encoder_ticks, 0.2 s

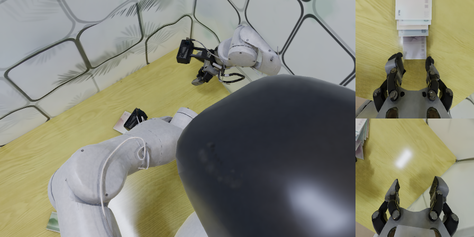R joints -35 -36 31 -87 -27 -13 54, 509 -250 97, 38 34 -86, 67 -74 0, 83. L joints -8 -102 41 -76 -129 44 42, 401 -23 43, 34 16 -93, 44 -90 1, 55. Camera 114 87 1049, 29 -19 -94, -55 -84 0
1652,1642,2401,1053,1746,1901,2664,83,1952,890,2515,1178,582,2552,2525,55

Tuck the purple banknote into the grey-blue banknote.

1652,1642,2401,1053,1746,1901,2664,84,1955,898,2522,1197,605,2559,2497,50
